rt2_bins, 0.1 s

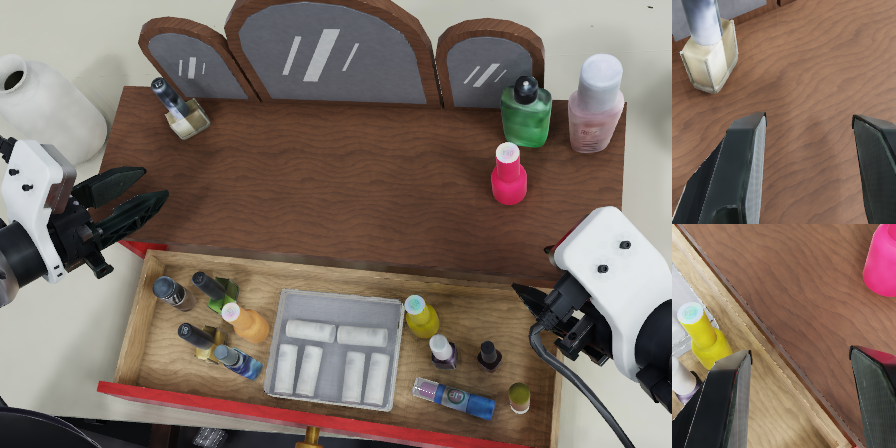R 261 -197 155, 53 67 -52, 76 -64 -6, 31. L 332 129 164, 69 -57 -45, -63 -77 2, 30. Camera 95 -189 709, 34 25 -91, 9 -97 -23

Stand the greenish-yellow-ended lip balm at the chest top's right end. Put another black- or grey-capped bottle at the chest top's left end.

0 119 128 123 130 126 136 154 120 127 123 128 128 117 159
